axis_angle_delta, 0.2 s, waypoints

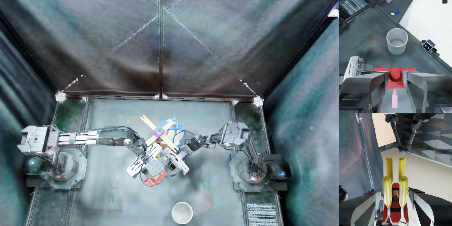R -47 -19 167, -69 69 24, -70 -71 2, 35. L -70 9 293, -42 -42 -81, -72 70 1, 19. Camera -253 -18 1228, 43 -3 -90, 1 -100 3

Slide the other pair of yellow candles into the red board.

right position: 0.0 -0.1 -0.2; rotation: -0.96 0.24 -0.17 0.4; gripper: 0.0
left position: 0.0 0.0 0.0; rotation: 0.42 -0.86 -0.28 0.1; gripper: 0.0
